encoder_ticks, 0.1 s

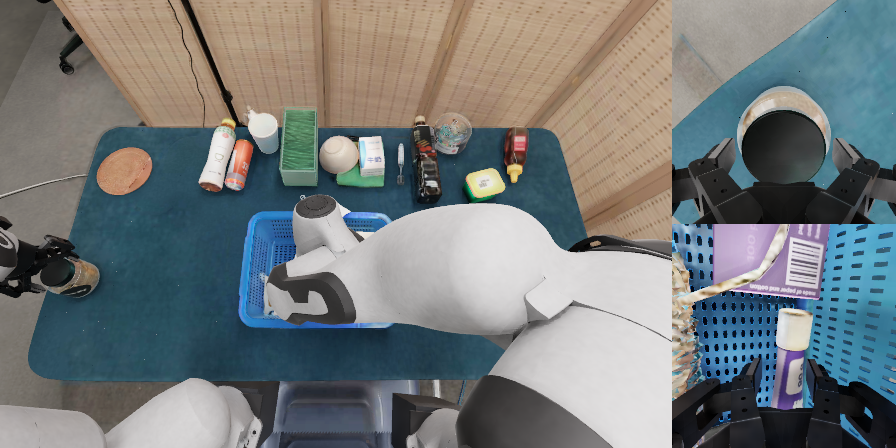R joints 18 17 24 -141 7 142 75, 275 53 32, -33 -3 -94, -94 -9 33, 41. L joints 44 13 13 -137 -5 150 -42, 278 671 83, 0 0 -100, 84 -55 0, 85. Camera 146 7 839, 38 3 -92, 9 -100 0
2252,2246,2323,439,2131,3662,2905,41,2543,2201,2194,494,1988,3750,1573,85

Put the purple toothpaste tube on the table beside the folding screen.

2252,2243,2324,438,2133,3658,2905,41,2543,2201,2194,494,1988,3750,1573,85
